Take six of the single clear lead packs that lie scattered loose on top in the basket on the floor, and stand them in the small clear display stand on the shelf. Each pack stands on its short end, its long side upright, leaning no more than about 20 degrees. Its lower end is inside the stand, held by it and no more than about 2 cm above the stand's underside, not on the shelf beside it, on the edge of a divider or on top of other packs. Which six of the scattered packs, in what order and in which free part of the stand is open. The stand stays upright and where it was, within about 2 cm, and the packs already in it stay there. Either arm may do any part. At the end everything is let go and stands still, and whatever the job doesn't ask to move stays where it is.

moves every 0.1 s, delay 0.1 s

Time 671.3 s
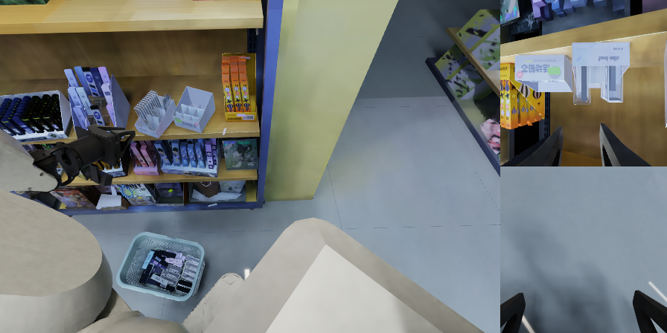C558 R643775256554563556578487439089e573642206 L425619354537544582409500541030e371495284 E540558

hold
hold
hold
hold
hold
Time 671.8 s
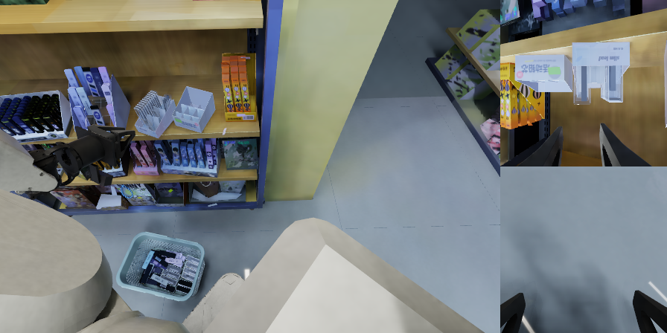C558 R643775256554563556578487439089e573642206 L425619354537544582409500541030e371495284 E540558

done
